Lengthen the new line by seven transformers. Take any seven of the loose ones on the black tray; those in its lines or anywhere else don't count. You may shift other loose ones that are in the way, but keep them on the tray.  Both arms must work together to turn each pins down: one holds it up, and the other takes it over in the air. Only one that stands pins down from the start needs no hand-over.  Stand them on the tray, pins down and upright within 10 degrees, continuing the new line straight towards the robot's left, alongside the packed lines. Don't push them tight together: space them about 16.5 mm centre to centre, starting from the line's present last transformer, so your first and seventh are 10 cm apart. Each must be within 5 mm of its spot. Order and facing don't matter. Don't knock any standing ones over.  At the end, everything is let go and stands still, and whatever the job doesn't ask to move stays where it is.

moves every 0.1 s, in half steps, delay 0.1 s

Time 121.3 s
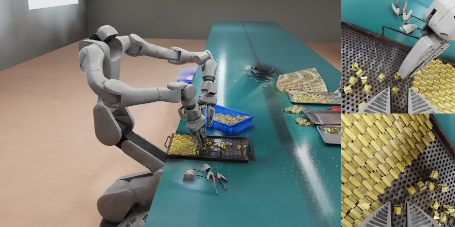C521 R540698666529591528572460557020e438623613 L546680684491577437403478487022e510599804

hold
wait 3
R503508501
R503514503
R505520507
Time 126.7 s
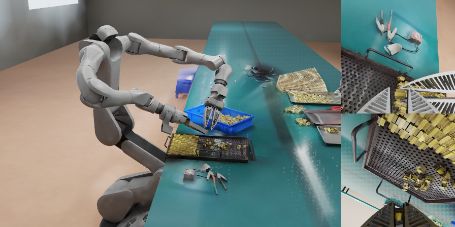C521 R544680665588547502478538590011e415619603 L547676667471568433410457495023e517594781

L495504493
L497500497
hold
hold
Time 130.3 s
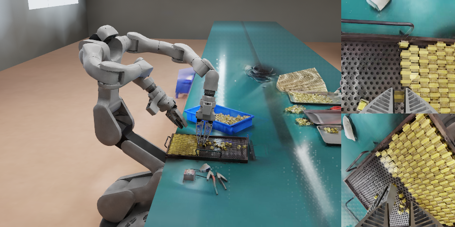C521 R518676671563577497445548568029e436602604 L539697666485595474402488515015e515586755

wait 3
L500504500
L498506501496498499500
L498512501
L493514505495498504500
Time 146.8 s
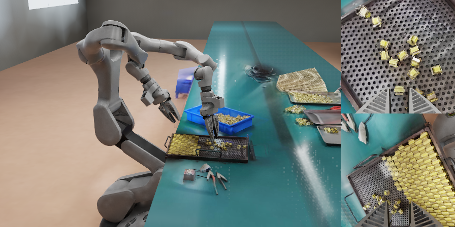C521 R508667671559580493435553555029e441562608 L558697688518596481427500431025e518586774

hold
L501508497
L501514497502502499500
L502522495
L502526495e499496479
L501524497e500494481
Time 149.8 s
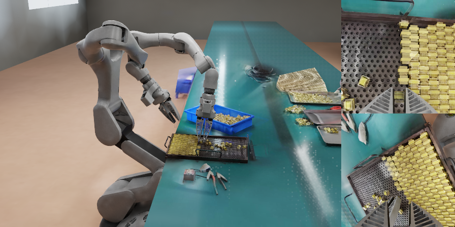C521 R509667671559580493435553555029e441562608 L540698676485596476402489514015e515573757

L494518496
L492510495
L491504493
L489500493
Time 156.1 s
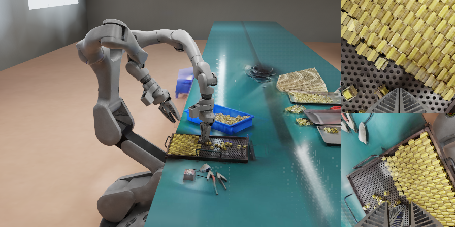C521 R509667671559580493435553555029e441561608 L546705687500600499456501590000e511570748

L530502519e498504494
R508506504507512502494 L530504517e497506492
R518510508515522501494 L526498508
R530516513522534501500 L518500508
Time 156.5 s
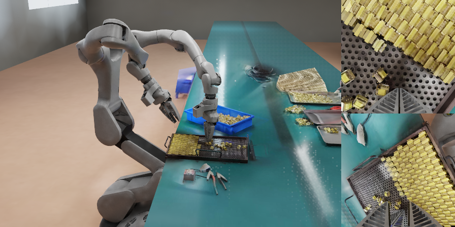C521 R510668671559581493438551560025e442562609 L552705690500600499456501590000e511571748

R533522516527544503500 L512504510
R541528519533552503500 L505496507
R545532520536558504500 L499488504
R549536523540564505500e534532518 L499472509497496503500
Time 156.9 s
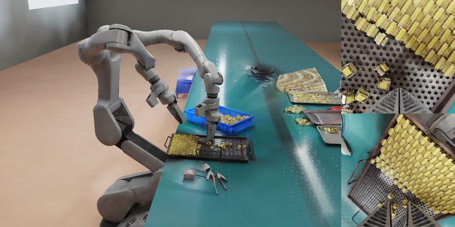C521 R517671674555583491461535585023e447567610 L553704690500600499456501590000e511571749

R554536525542568504500e534534518 L500462513495490504500
R558536524544572505500 L503458531487470511523e513462565
R558538526546574505500 L502460546478454516523
R558544524546576505500 L509462567471440521517
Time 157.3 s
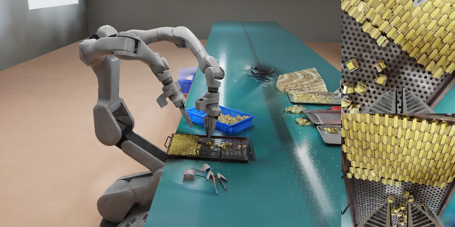C521 R529677678548587492508505600023e453576613 L552697694494599491444504583014e513566758

R555546523545574507500 L506462575468434524500
R551544524545572507500e526560525 L508464582466430525500
R552542526544572505500e522560526 L508464580466428525500
R553536523539566503500 L506466575468434524500
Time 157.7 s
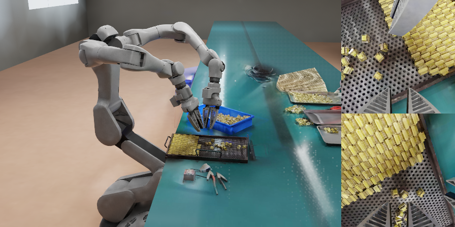C521 R541685683542591498558476578023e458589617 L552690707487592464412506548023e513563787

R546540522538562505500 L505470568472442523500e451530641
R537538521534556507500 L503478550480458516500e457530600
R531536516529550504500 L499494539489472510500
R527536516525540504500 L496500518494486506500
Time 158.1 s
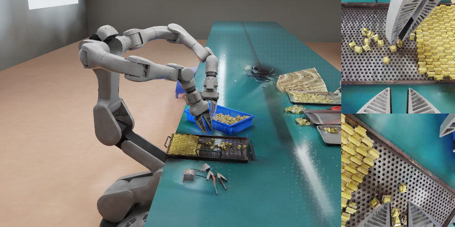C521 R552691687540591505585461534023e461602623 L552684718492583444401499512023e506567812

R522536513520532503500 L501500508
R514534510511518502500
R505532507503506503500
R503522508
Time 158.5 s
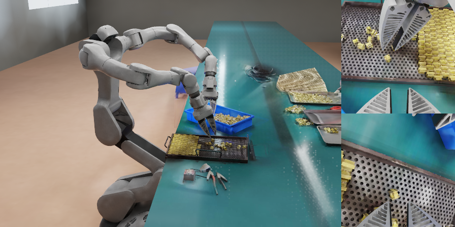C521 R556696688540591507589459518023e462609627 L553684719493582443400498510023e504568814

R503514508
R500510506
R498506505
R497504503
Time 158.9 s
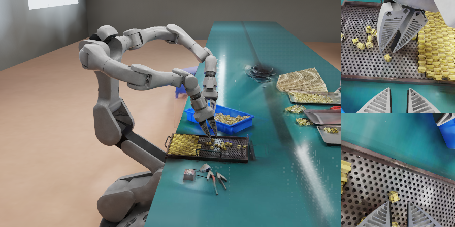C521 R557698689540591507590460518023e462610628 L552684719493582443400498509023e504568814

R497504503
R497504503
R497504503
R497504503
R496504501
R498504501
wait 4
R500496500497492510508
R502492499494484519508
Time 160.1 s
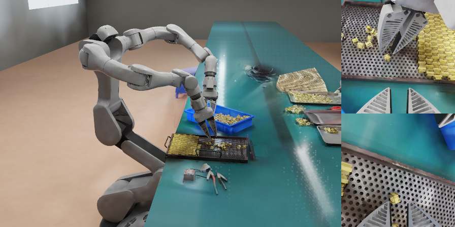C521 R556699689538592507590461519024e463610629 L552684719493582443400498509023e504568814

R515484499491476527500
R516486498490470531500
R518488502491472527500
R514496503491476522500
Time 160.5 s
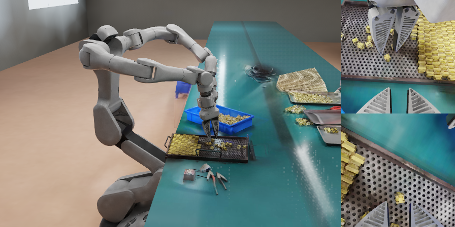C521 R557699688515599506591484538030e471605640 L552684719493582443400498509023e504568814

R508502505494488513500e526486565
R505504507e511482526
R513494502
R508498499
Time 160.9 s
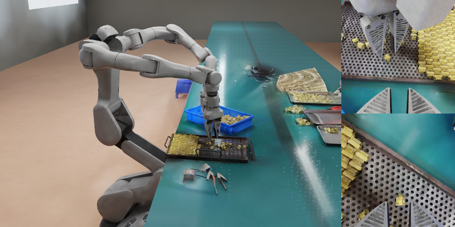C521 R557700689508600504590491543030e474604650 L552684719493582443400498509023e504568814

R504504499
R504506499
R502508499e503488503
R502510499e503486501
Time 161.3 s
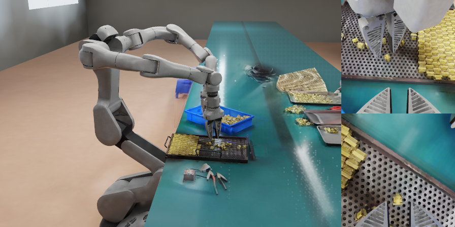C521 R557702689508600504590491543030e475603651 L552684719493582443400498509023e504568814

R511496500
R509498501
R506500498
R504502499
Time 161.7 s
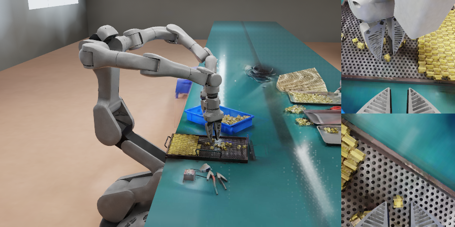C521 R558703689509600504590490543030e475602651 L552684719493582443400498509023e504568814

R502504499
R502506499e503488501
R502506499e503486501
R511492500
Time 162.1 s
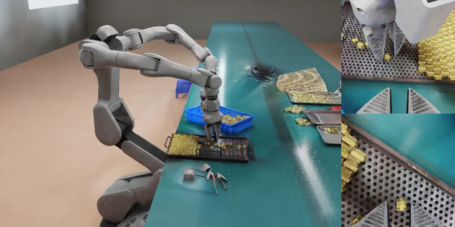C521 R557704690508600505590491543030e475603652 L552684719493582443400498509023e504568814

R500500500500500500500
R500500500
hold
hold
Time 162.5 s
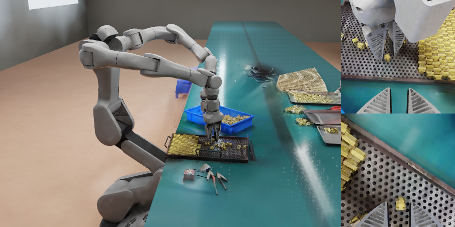C521 R557705689508600504590491543030e475603652 L552684719493582443400498509023e504568814

R501496502
R501496502
hold
hold
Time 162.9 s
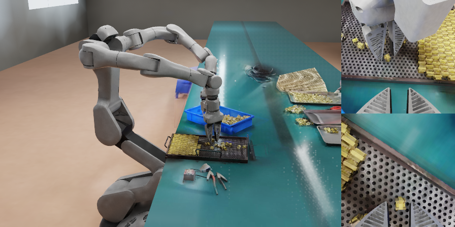C521 R557705689508600505590491543030e475603652 L552684719493582443400498509023e504568814

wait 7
R504498501
R506496500499500498500
R505498502
R506496500
R508496497e502486499
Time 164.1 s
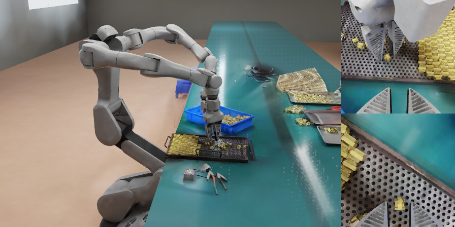C521 R558705689508600504590491543030e475603652 L552684719493582443400498509023e504568814

R503498501e502486499
R504494501
hold
R502500499499500498478
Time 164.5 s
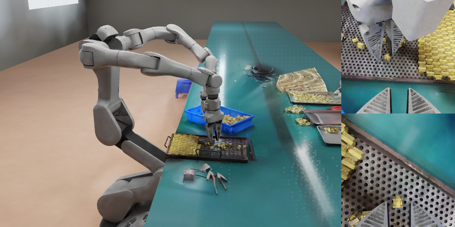C521 R558704689508600504590491544030e475601652 L552684719493582443400498509023e504568814

R502500499499500498478
R501500496498500501494
hold
R497488503
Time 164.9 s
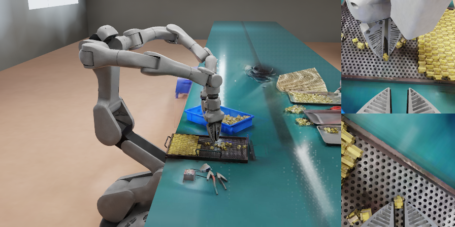C521 R559703689509600504589490544011e475600651 L552684719493582443400498509023e504568814

R494478502
R499464496508512493500
R498456494518522485500e478438404
R496460484528534477500e455448374
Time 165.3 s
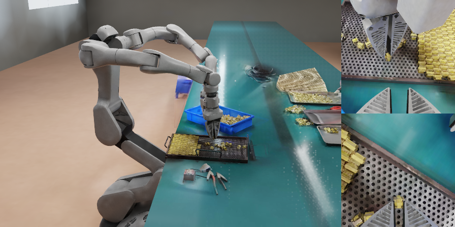C521 R557699691513599510592484537011e472596642 L552684719493582443400498509023e504568814

R494472477533542473500
R487482475540552471500 L500496477500490511500
R485488476544556467500 L503492454497482522500
R477496472547560466500 L503490420496468537500
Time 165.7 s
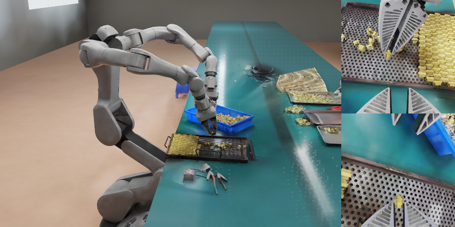C521 R556694689542587527591458497011e456597619 L553682714490580441401490503023e507568810

R472498474550560467500e359606421 L501490396497456550500
R468502471549558470500e360612448 L499494398499460549500
R460516472547556472500 L498500411501466544500
R464514483544550474500 L497508446501480525500
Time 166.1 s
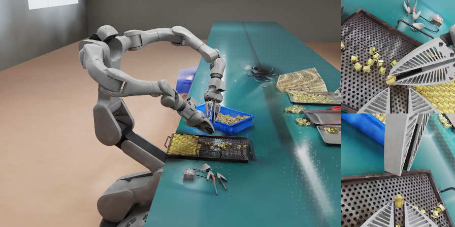C521 R555690686571564530569446452011e435612606 L554678695484574434411461478023e513569797

R469510490541544477500 L494516477503494509500e508518482
R477506495530534483500 L493518488
R482508498523526487500 L492530490
R492502501512512493500 L493526492
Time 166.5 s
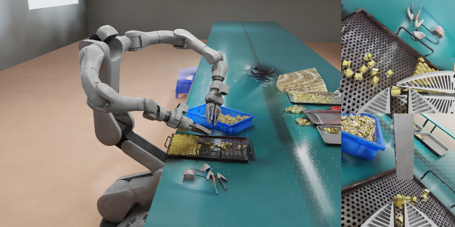C521 R550690683587545520542452423011e420624606 L553680689482573434416454473023e515573791

R495504504 L495516487
R504498501 L498508490
R504496501 L499504496
R504496501 L499500498
